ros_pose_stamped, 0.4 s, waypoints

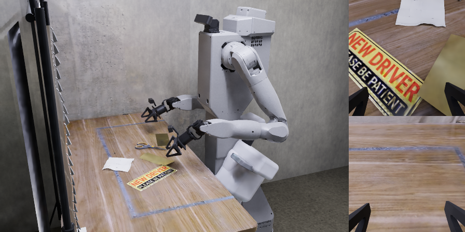R 442 -236 106, 92 2 -39, 2 -100 -1, 89. L 454 274 105, 74 -24 -62, -33 -94 -3, 89. Camera 957 1766 874, -32 -88 -34, -94 34 0
right_pose: {position: {x: 0.4422, y: -0.2358, z: 0.1059}, orientation: {x: -0.833, y: -0.005, z: -0.553, w: 0.009}}
right_gripper: {position: 0.0888}
left_pose: {position: {x: 0.4540, y: 0.2744, z: 0.1050}, orientation: {x: 0.887, y: -0.158, z: 0.429, w: 0.060}}
left_gripper: {position: 0.0890}

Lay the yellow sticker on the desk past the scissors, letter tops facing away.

right_pose: {position: {x: 0.4413, y: -0.2348, z: 0.1037}, orientation: {x: -0.834, y: -0.005, z: -0.552, w: 0.009}}
left_pose: {position: {x: 0.4688, y: 0.2960, z: 0.1099}, orientation: {x: 0.897, y: -0.280, z: 0.329, w: 0.094}}
